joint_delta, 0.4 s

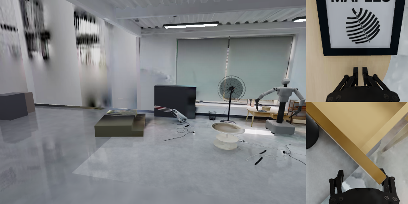R joints -31 26 -19 -53 -10 -24 15, 49 -250 -74, 39 42 -82, 74 -67 1, 72. L joints -7 57 41 -60 11 -8 -49, 265 457 36, 2 -17 -99, -99 -11 0, 10. Camera -4762 2376 1261, 95 21 -22, 22 -98 0

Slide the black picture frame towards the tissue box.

R421561537379542535528500 L495488503520505496505553
